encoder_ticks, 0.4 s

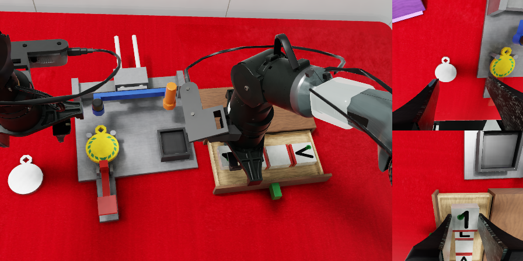R joints 26 107 -63 -2 51 -69, 294 -177 54, 0 0 -100, 100 6 0, 40. L joints -25 102 -70 -4 58 -27, 320 145 102, 7 0 -100, 7 -100 0, 74. Camera 4 4 690, 46 -17 -87, -11 -99 13
2348,3265,1329,2028,2626,1267,40,1763,3213,1251,2004,2711,1737,74

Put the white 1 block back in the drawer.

2350,3273,1342,2026,2608,1271,26,1763,3213,1251,2004,2711,1737,74
